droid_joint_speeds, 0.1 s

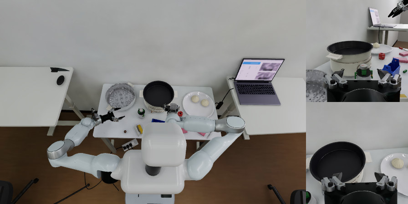R joints 31 41 -73 129 122 6 80, 514 -144 325, 76 -6 -65, -10 -99 -3, 82. L joints 17 -19 50 -78 -68 -27 46, 504 255 199, 46 -85 -26, -88 -48 0, 79. Camera -128 10 1465, 50 -1 -86, 0 -100 1

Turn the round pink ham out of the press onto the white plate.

[-0.03, 0.99, -0.07, -0.23, -0.19, 0.42, 0.53, 0.00, 0.01, 0.02, 0.01, 0.00, 0.01, 0.00, 0.00, 0.04]
